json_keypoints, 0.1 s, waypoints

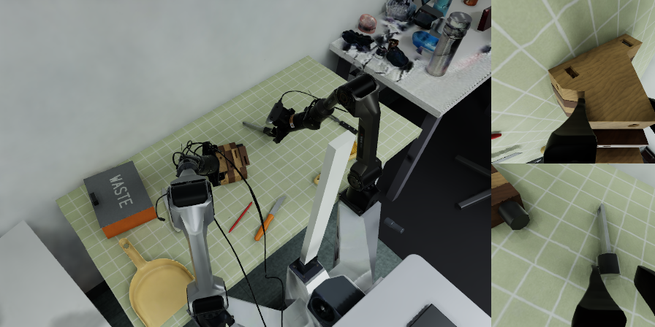R 394 -279 40, 68 14 -72, 40 -90 20, 41. L 362 -15 83, 25 -67 -70, 76 -32 57, 64. Camera -321 443 1147, 47 -39 -79, -64 -77 0
{"right": {"points": [311.7, -296.4, 125.8, 381.5, -251.5, 33.7, 406.0, -306.6, 46.0]}, "left": {"points": [331.9, 65.2, 167.7, 393.4, -28.3, 107.3, 329.8, -1.6, 59.6]}}

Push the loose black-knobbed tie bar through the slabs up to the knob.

{"right": {"points": [317.8, -296.1, 114.1, 386.8, -250.9, 21.6, 411.9, -306.1, 34.1]}, "left": {"points": [332.4, 64.7, 168.2, 389.3, -27.1, 104.3, 333.6, -3.8, 63.2]}}
